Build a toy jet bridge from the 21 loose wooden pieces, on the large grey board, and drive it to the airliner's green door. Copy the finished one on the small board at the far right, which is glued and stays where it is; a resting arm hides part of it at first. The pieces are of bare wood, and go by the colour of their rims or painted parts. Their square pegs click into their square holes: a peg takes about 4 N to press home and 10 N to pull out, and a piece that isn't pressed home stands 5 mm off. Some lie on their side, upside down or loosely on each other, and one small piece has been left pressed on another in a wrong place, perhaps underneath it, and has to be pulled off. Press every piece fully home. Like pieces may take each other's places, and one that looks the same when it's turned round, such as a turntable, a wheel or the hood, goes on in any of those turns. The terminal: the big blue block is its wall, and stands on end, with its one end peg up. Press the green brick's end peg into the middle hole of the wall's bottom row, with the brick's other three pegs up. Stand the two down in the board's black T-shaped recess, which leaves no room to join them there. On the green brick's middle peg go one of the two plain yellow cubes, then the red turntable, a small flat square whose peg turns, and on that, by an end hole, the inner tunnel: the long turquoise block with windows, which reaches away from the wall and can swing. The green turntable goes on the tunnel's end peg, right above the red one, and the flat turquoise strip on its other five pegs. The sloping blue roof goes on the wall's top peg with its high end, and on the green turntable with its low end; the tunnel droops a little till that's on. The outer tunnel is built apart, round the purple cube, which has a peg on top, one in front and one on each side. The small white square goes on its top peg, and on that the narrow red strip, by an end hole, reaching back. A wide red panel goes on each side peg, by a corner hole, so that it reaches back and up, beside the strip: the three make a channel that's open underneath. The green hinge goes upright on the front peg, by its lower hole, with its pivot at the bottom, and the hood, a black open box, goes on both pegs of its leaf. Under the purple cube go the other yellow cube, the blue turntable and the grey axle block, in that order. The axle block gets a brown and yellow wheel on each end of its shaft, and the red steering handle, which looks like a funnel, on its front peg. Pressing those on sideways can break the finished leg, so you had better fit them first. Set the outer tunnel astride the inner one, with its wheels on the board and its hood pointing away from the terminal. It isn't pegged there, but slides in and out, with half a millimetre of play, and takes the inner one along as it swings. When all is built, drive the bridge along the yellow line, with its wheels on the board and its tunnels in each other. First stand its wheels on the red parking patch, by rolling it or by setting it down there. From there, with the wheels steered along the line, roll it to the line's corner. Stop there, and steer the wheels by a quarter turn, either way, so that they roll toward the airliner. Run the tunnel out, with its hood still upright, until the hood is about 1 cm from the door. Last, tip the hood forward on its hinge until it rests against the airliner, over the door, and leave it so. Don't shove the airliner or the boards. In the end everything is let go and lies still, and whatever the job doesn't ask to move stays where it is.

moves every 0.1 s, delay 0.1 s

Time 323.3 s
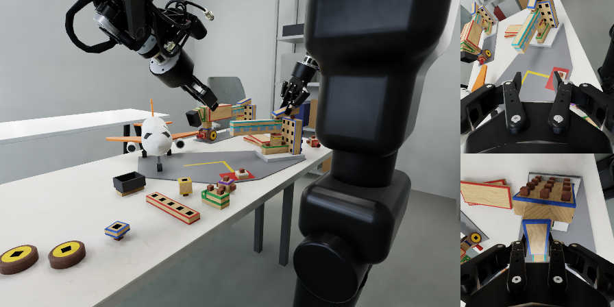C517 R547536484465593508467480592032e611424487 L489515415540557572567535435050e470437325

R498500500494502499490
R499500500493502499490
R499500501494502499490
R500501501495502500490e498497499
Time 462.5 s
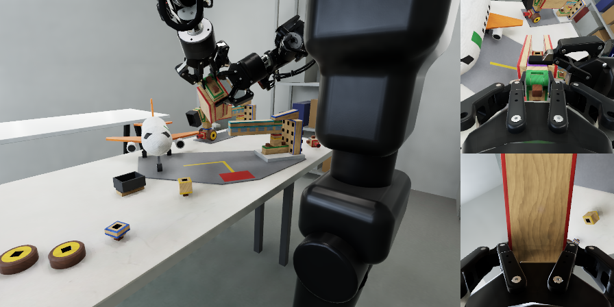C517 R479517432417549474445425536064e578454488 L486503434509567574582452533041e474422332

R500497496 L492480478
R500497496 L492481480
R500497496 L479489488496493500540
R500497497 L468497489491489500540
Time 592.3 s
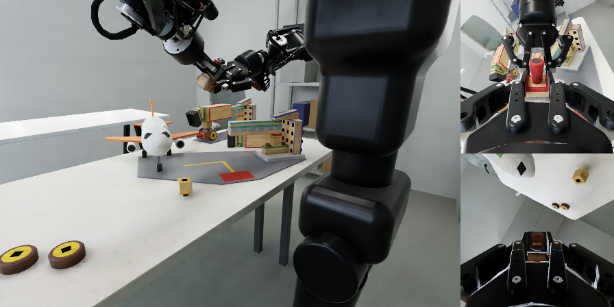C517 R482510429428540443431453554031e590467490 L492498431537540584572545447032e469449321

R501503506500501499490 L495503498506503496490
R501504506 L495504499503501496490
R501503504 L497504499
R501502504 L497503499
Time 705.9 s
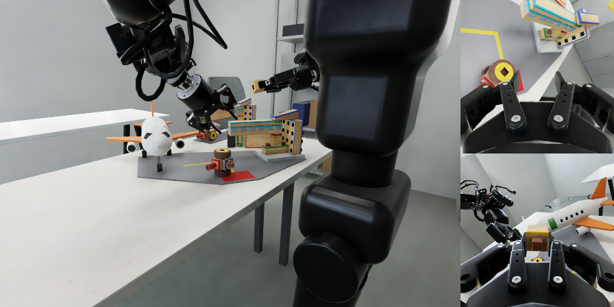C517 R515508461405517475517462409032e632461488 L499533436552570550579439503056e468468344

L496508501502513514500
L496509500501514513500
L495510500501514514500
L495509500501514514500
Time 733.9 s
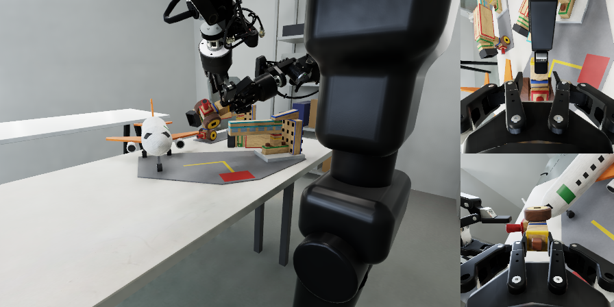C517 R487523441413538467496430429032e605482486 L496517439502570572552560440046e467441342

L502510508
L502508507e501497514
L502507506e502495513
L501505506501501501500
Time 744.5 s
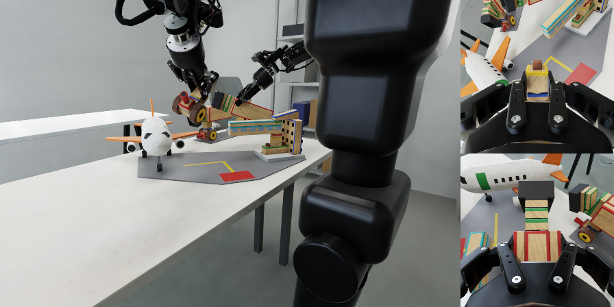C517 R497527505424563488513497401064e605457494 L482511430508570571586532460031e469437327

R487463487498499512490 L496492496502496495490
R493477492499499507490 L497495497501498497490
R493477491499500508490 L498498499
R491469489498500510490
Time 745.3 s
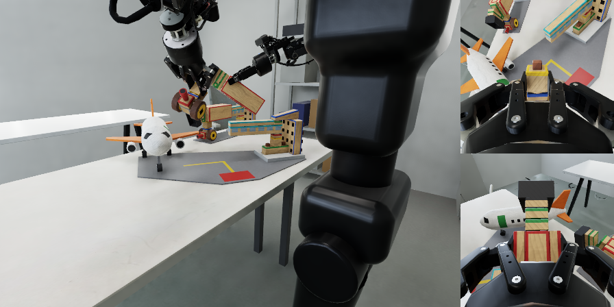C517 R490506496411543485515496401064e611455494 L481509429509568573588528463031e470437325

R491462483495502513490
R492466480493502512490
R493468478491503511490
R495473480492502509490
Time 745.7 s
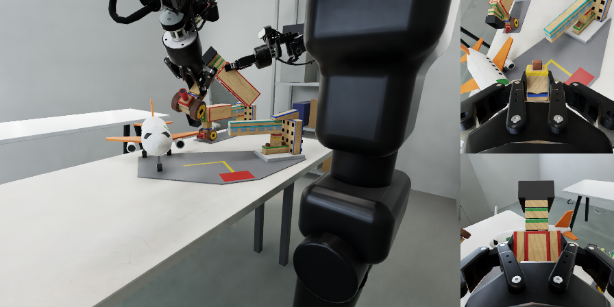C517 R486492489405526486512489401064e613456494 L481509429509568573589528463031e470437325

R496478478489502508490
R495481474485504508490
R495488468483503506490
R496495465482502504490
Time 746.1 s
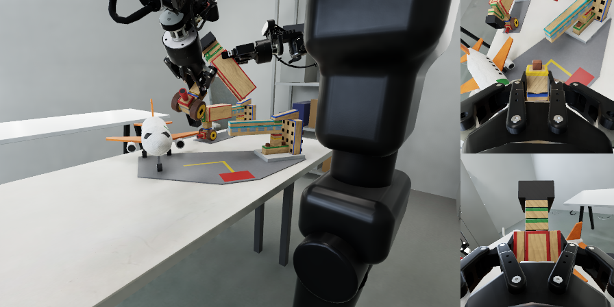C517 R484485478402513487508469405064e613460493 L481509429509568573589528463031e470437325

R497503466481502501490
R497508464481501500490
R498512464482499499490
R498513463482498498490
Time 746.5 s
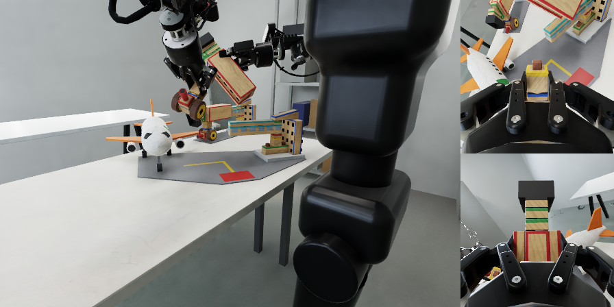C517 R483489467402511486506448415064e611465492 L481509429509568573589528463031e470437325

R499509475488499498490
R500510474489499497490
R500512470487499497490
R500512468488497497490
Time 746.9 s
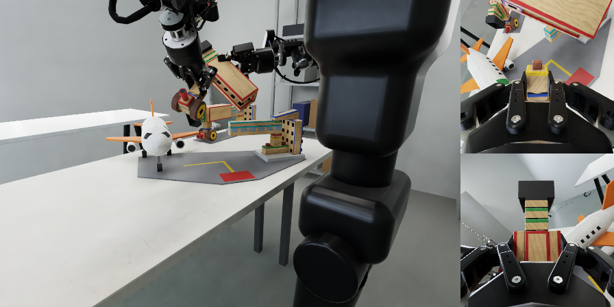C517 R483495456402513483504434425064e608471491 L481509429509568573589528463031e470437325

R500510472490497497490
R500508476491498498490
R501506477492498498490
R501505481493498498490
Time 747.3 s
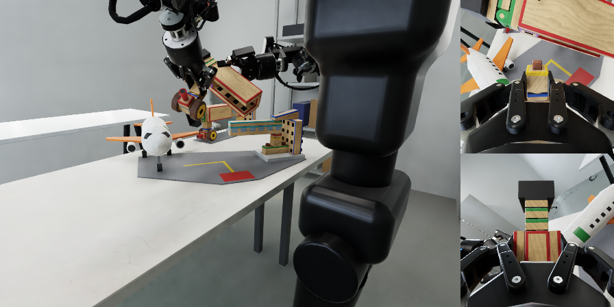C517 R483500446403515479503425434064e605476489 L481509429509568573589528463031e470437325

R500503485494498499490
R499502488496499500490
R498500490497499500490
R498500491
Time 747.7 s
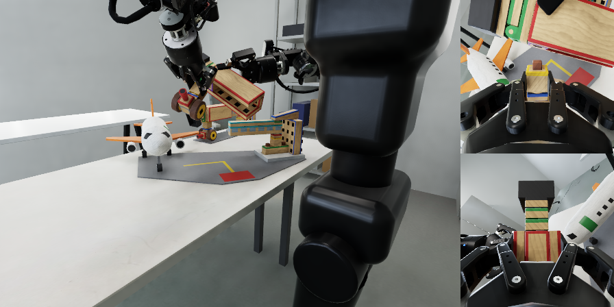C517 R483501441404515476503421439064e604478488 L481509429509568573589528463031e470437325

R498501492498499500490
R498501492498499500490
R498500492497499500490
R499499495
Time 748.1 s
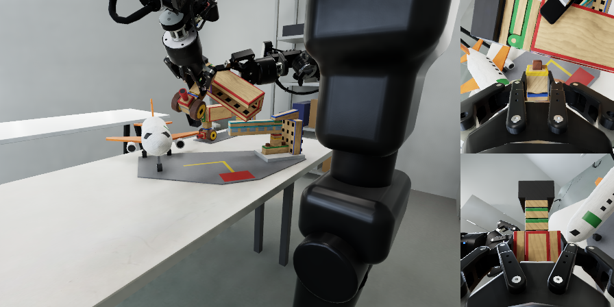C517 R482502438404515475503420441064e602480487 L481509429509568573589528463031e470437325

R500499498
R500498499
R499498499
R499497499
R500497499
R500497499
R500498499
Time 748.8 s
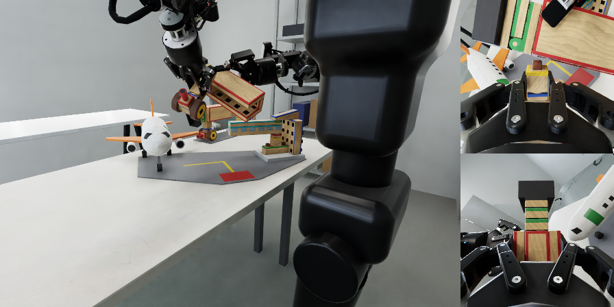C517 R482502438404515475503419441064e602480487 L481509429509568573589528463031e470437325

hold
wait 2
R499499499 L501499501498499501490
R498499498 L502498501497499501490
R497500498 L504496503
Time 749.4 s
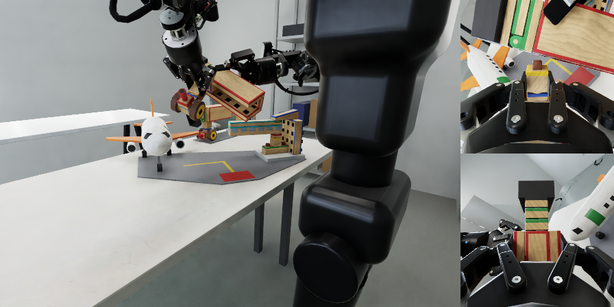C517 R482502437404515475503419442064e602480487 L481509429507570572589528464031e470437326

R497501498 L504497503
R497500500 L504500502
R498498500 L505501502
R498496499 L507503502
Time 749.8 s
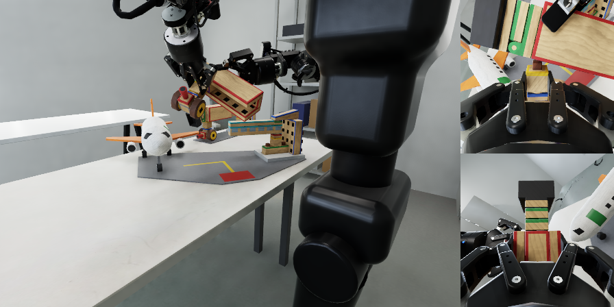C517 R481502437404515475503419442064e600480487 L481509430507570571589528464031e470436327

R497496499 L507504502
R497496498502499497490 L506502502498502503490
R497496498504498495490 L504500501496502505490
R497495498505497495490 L505497502496503506490
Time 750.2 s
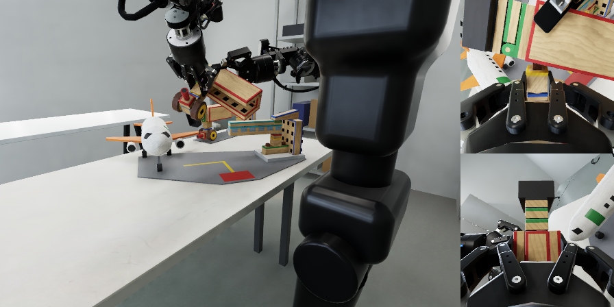C517 R480502437405520475499420440064e599478488 L481510430504572569588530463031e470436328

R497495498505497495490 L505497502496504506490
R498495498504497495490 L504497502496504507490
R498496498504497495490 L504496502496504506490
R499497499503499498490 L503496502498503504490
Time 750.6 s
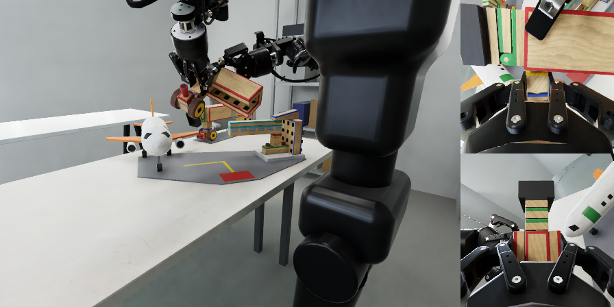C517 R479502436409530472495424435064e596474489 L481509430500577564583536458031e470434330

R500498500 L502496502
L503498501
L503499501
L503499501
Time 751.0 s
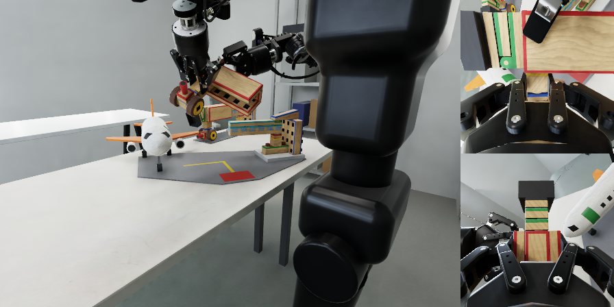C517 R479501436408530473495425434064e596473489 L482509430499577564582537457031e470433331

L503499501
L503499501
L503499501
L502500501
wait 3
R500501499 L502499501
R500501498500499499490 L503498502501501499490
R500502497498499499490 L504496503502501499490
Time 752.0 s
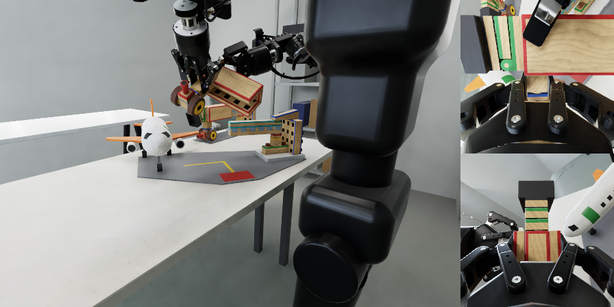C517 R480502436409530472495425434064e596473489 L482509430500577564582537456031e470433331

R500503496497499500490 L505495505504501499490
R500502496499499499490 L504495505503502501490
R500501496501498497490 L504495504501502502490
R500500495502499498490 L504495504499501500490
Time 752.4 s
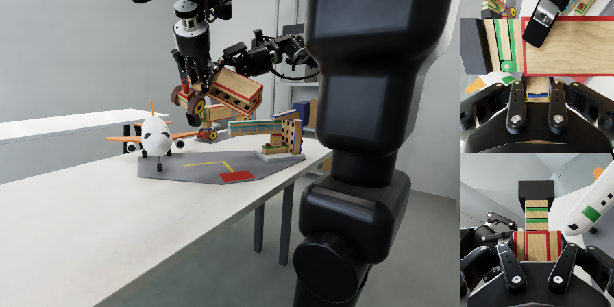C517 R479502436409531472495424435064e596473489 L482509430499576565582538457031e470433331

R501501496503500501490 L505495504498501498490
R501502496501500502490 L505496504500501497490
R502503495499500502490 L505497503502500497490
R501503495498499500490 L504497503503501499490
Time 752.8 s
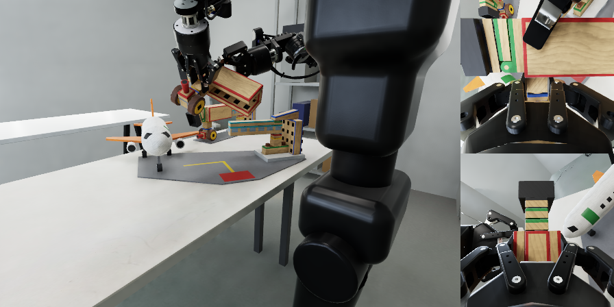C517 R479501436408529474496426433064e595473489 L482508430500578563583535456031e470432332

R501503495498498497490 L503496503503502501490
R500502495499498498490 L503495504503502501490
R501501496 L504495504
R501502496 L504496504
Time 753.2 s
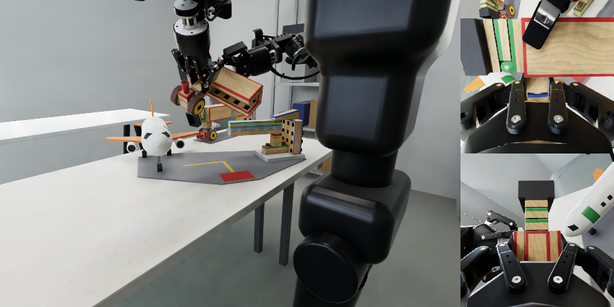C517 R479502436408530473495425434064e596473489 L482508430500577564582537456031e470433332

R501502496 L504496504
R501502496 L504496504
R501502496 L504496504
R501502496 L504496504
R501502496 L504496504
R501502496 L504496504
R501502496 L504496504
R501502496 L504496504
R501502496 L504496504
R501502496 L504496504
R501501498 L503498502501500499490
R500500499 L501500500
R500499501500500500490 L499501498500499499490
R499498502 L497502498
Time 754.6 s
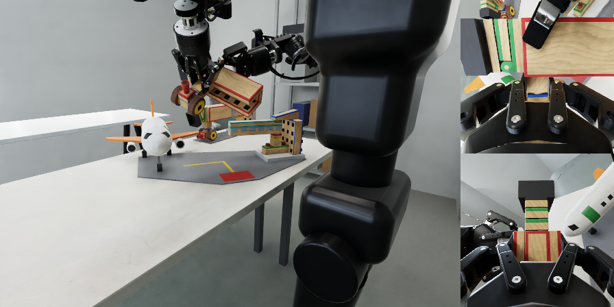C517 R479502436409530472496425434064e596473489 L482508430500577564582536456031e470433332

R499498502 L498501498
R499498501 L498501498
R499498501 L498501498
R499498501 L498501498
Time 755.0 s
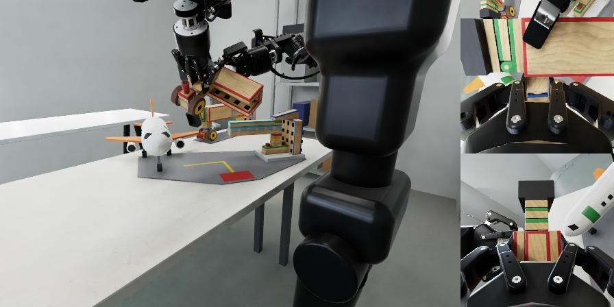C517 R479502436409530472496425434064e596473489 L482508430500576565583536457031e470433331

R499499501 L498501498
L498502499
L498502499
L498501499
L498501499
L499501499
L499501499
L499501499
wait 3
L500500500
R501500500 L501499500
L501499500500501501514
L501499501500501501511
L501499501500500500510
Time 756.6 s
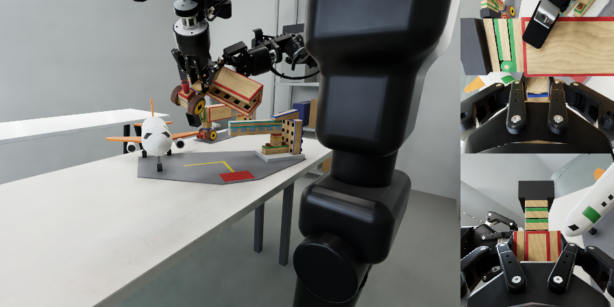C517 R479501436408529473496425434064e596473489 L482509430499577564582536457040e470433331

R501502498 L503497503
R501502498 L503497503
R501502498 L503497503
R501501498 L502497503
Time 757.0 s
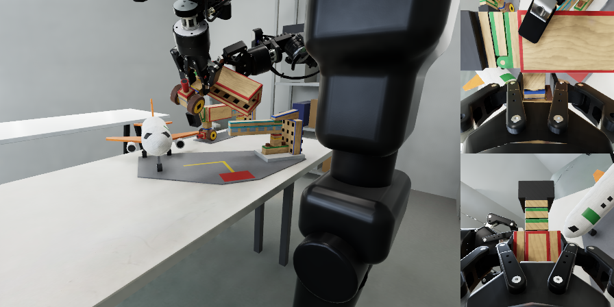C517 R479501436408529473496425434064e596473489 L482509430500577564583536457041e470433329

R501501498 L494495489
L488493475
L486495476
L487493476
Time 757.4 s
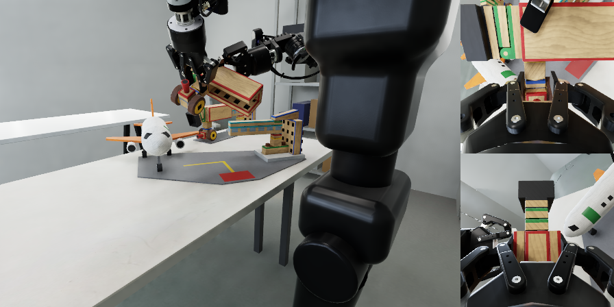C517 R479501436409530472496425434064e596473489 L479507423500577564582536456041e472432323

L487491471501498501500
L484490470502496501500
R498497504504497501490 L485490469502494502500
R497493509509493502490 L484490468503492504500
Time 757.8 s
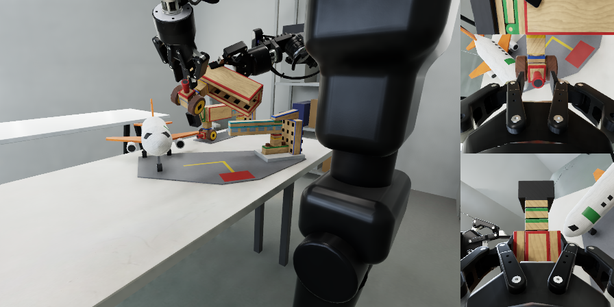C517 R479501435409530470497426433064e596472490 L474503412496576565583539460041e478433311

R496490514510494503490 L486490469503492503500
R496493517510494502490 L483496469503491504500
R496497517511492501490 L479502469503489506500
R496498517510494501490 L482505473503490505500
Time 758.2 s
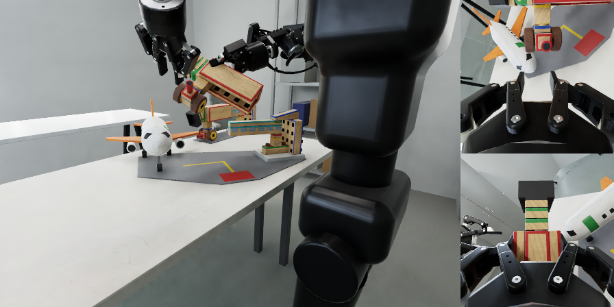C517 R478499440412533465508437423064e596466491 L466502400483572567584546472041e487435299

R496500518511494500490 L482508474503490505500
R497502519512492499490 L479512472503488507500
R497501519509494499490 L485512477502490505500
R497504521510494497490 L486514478501490506500
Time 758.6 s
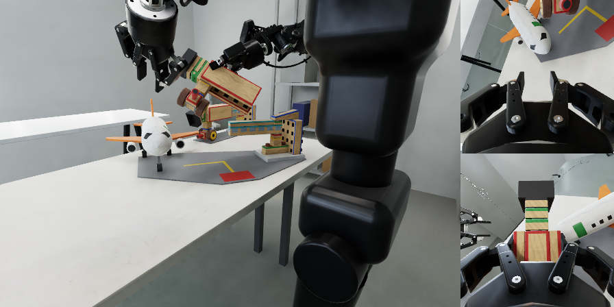C517 R478500446417539461515448416064e595461492 L458505391467567567583555486041e494436292

R498508524512492496490 L482517477501489509500
R497504520509496498490 L489515482500492505500
R499505521508496496490 L490520488500492505500
R501510524511494492490 L485526492501491509500
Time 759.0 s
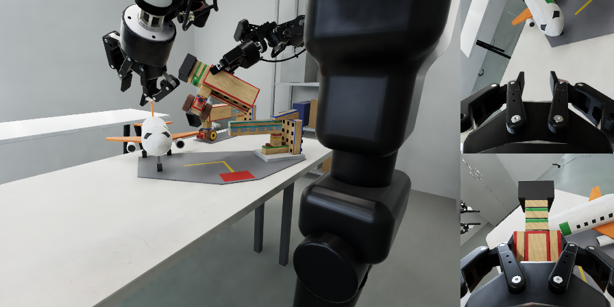C517 R479505454425552459522461410064e592456492 L449512385448559562575566500041e493436293

R498507524509497494490 L493526494499494505500
R499507522507497494490 L497525501499497503500
R502514527509497491490 L495524507500496504500
R501512526508499492490 L499523506499498502500
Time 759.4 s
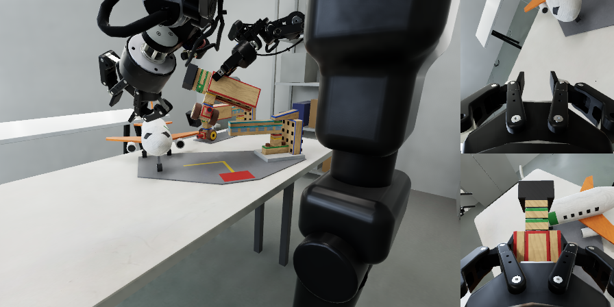C517 R480510463433564463522469407064e589452492 L445519385439555558570571506041e486436299

R500510521505500493490 L503513504
R502512519504500493490 L501505500
R502513519504501494490
R501510515503501495490 Le502503496
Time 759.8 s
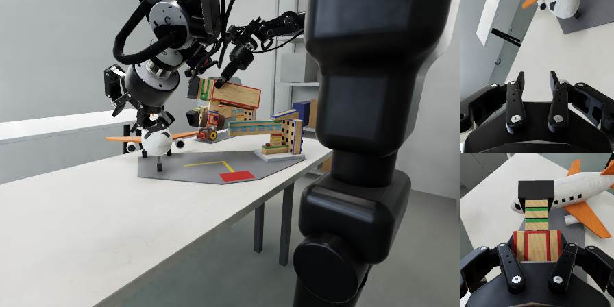C517 R481516472440574468519474405064e585450490 L446522387440555558570571505041e481437304

R500507511503501496490 Le502503496
R499506506 L500502497
R499507502
R500508502
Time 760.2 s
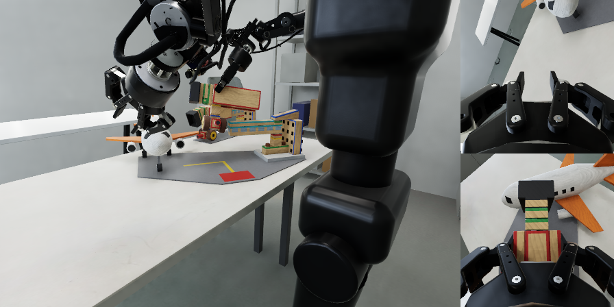C517 R481519474442576470518476405064e583450490 L446523386440555558570571505041e481438304

R500508502
R500508502
R500508502500500499490
R500506502
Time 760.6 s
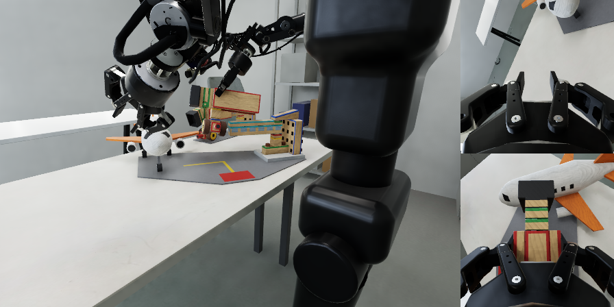C517 R482522475443576470518476405064e582452489 L446523386440555558570571505041e481438304

R500503501
hold
hold
hold
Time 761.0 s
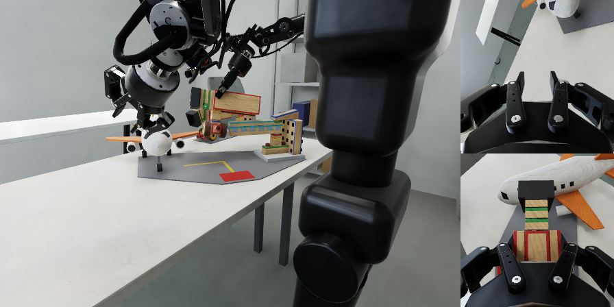C517 R482523475443576470518476405064e582452489 L446523386440555558570571505041e481438304

hold
R499504501
R499509502
R500511501
R501509500
R501505493501498500490
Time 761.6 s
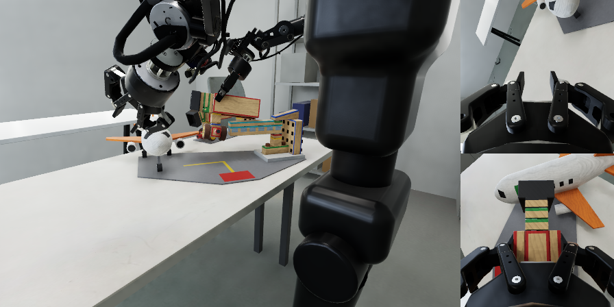C517 R482526475443576470518476405064e581453489 L446523386440555558570571505041e481438304

R501502488502495500490
R502500484503493500490
R502499485504494501490
R501499488504495502490
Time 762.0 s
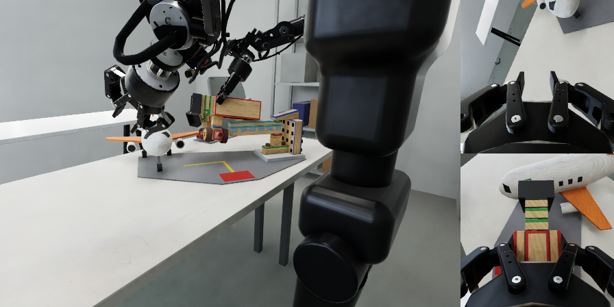C517 R482527470445577469525480405064e581453489 L446523386440555558570571505041e481438304

R502499492505497502490
R503499492507497502490
R503499489507496502490
R503498487507496503490
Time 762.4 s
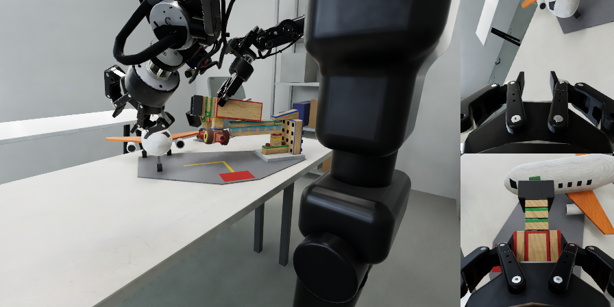C517 R483527466445579472531488406064e582452489 L446523386440555558570571505041e481438304

R503499487508496503490
R504499486507495503490
R504499487507494503490
R504500491505496502490
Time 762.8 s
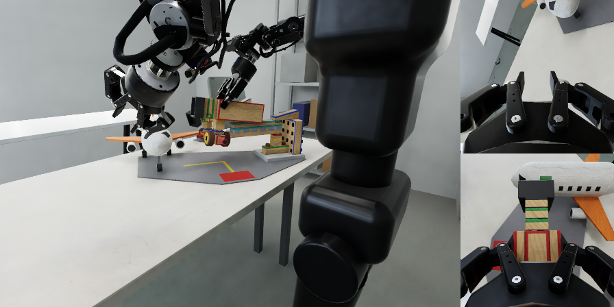C517 R485527460444579477537499407064e583452490 L446523386440555558570571505041e481438304

R503500493503497502490
R501501498501498501490
R500502502499499499490
R499503504499501499490
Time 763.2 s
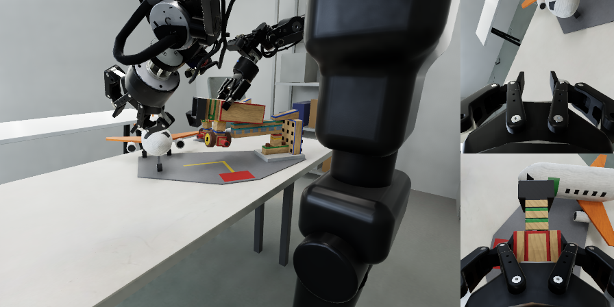C517 R486528458444579476540501408064e583451490 L446523386440555558570571505041e481438304

R498503503500502499490
R498504504501503499490
R497503505501503499490
R496503506500503500490
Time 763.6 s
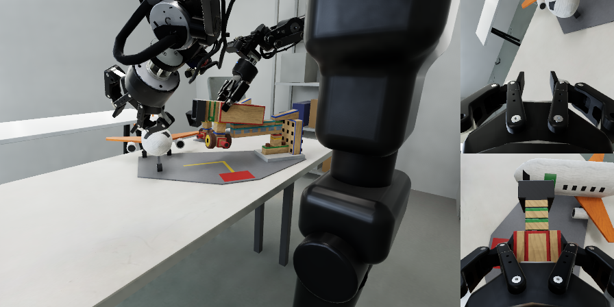C517 R485530460444580478537501407064e582452489 L446523386440555558570571505041e481438304

R496502507500503500490
R497501504
R498500502
hold
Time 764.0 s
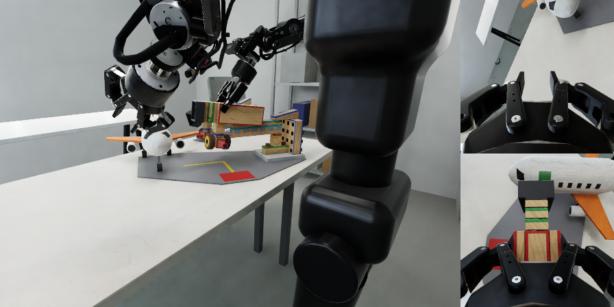C517 R485530462444580480535501406064e582453489 L446523386440555558570571505041e481438304

hold
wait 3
R497504504502503500490
R495509507503506499490
R496512508500505496490
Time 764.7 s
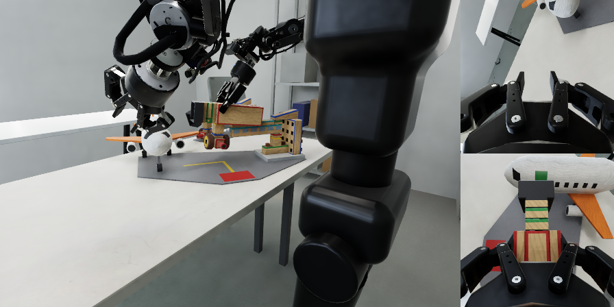C517 R483532464444581484530502405064e580454489 L446523386440555558570571505041e481438304

R496513509497504495490
R499514510500505496490
R503515507504504497490
R505510503503502498490
